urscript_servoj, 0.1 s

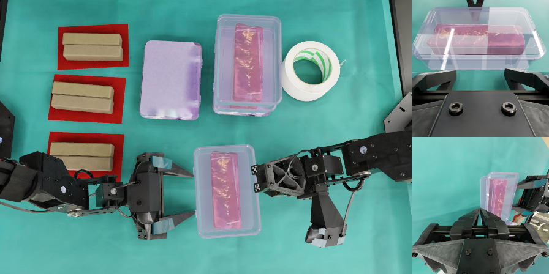R joints 13 6 52 12 -2 -92, -90 -112 20, -14 55 -83, -3 83 56, 0. L joints -25 24 45 -36 -41 13, -105 25 16, 5 -86 -50, -100 -6 0, 65. Camera -134 10 680, 21 -3 -98, 0 -100 3
servoj([0.2328, 0.0984, 0.9137, 0.2101, -0.0428, -1.6111]) # right
rq_move(255) # right
servoj([-0.4327, 0.4189, 0.7781, -0.6271, -0.7197, 0.2311]) # left
rq_move(2) # left

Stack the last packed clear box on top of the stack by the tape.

servoj([0.2243, 0.0560, 0.9035, 0.1962, -0.0031, -1.6133]) # right
servoj([-0.4213, 0.3781, 0.7731, -0.6432, -0.7065, 0.2638]) # left
